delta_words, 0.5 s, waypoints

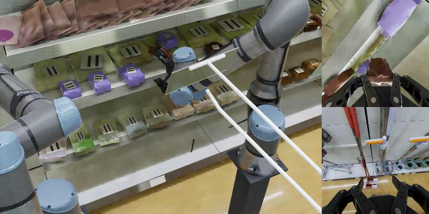R -202 752 278, 19 87 -45, -92 0 -39, 87. L 5 985 1358, -40 14 90, -66 -73 -18, 61. Camera 1080, 0 69 73, 100 0 0

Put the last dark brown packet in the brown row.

R open 1 L left 5 down 20 away 5 tipaway 27 ccw 4 tipright 41 close 40
